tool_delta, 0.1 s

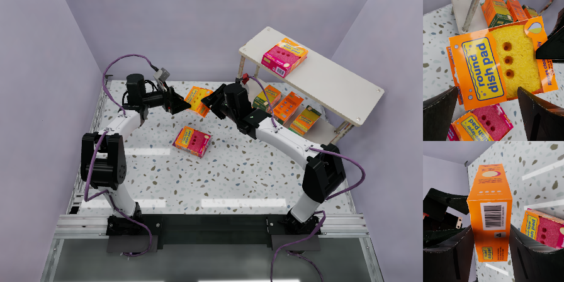R 9 714 551, -44 43 79, 62 78 -8, 40. L -85 743 577, 90 17 41, 44 -45 -78, 79. Camera 962, 3 88 48, 100 -3 0

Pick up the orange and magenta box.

R539467486504514507496 L466480487522497501501
